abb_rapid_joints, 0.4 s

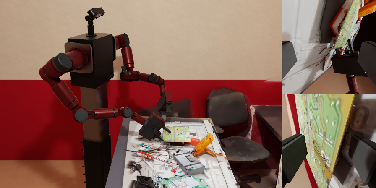R joints 125 -95 47 56 -1 -34 -65, 583 -194 66, 75 34 -57, -52 -24 -82, 55. L joints -111 -113 119 -67 -26 50 -62, 531 9 107, 35 -76 -55, 45 -38 81, 78. Camera 990 -1736 911, -32 88 -34, 94 34 0
T_ROB_R: MoveAbsJ [125.1,-95.5,47.5,55.9,-0.7,-33.6,-65.4], vmax, fine, tool0;
T_ROB_R: g_MoveTo 54.9;
T_ROB_L: MoveAbsJ [-111.3,-112.7,118.6,-66.9,-26.5,49.5,-61.9], vmax, fine, tool0;
T_ROB_L: g_MoveTo 77.8;

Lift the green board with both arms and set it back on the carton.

T_ROB_R: MoveAbsJ [126.2,-95.8,47.0,53.9,0.4,-32.7,-65.8], vmax, fine, tool0;
T_ROB_R: g_MoveTo 33.8;
T_ROB_L: g_MoveTo 77.7;
